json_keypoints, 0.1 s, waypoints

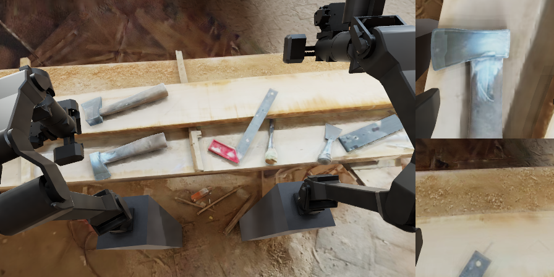R 351 -276 328, 77 1 -64, 0 -100 -1, 86. L 218 385 157, 2 9 -100, 97 25 4, 67. Camera -96 33 717, 46 -4 -89, -9 -100 0
{"right": {"points": [258.9, -276.6, 405.3, 350.9, -223.0, 328.8, 350.5, -328.9, 327.4]}, "left": {"points": [215.4, 375.2, 276.7, 259.8, 396.2, 158.9, 175.4, 374.6, 155.5]}}

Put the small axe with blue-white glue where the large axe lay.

{"done": true}
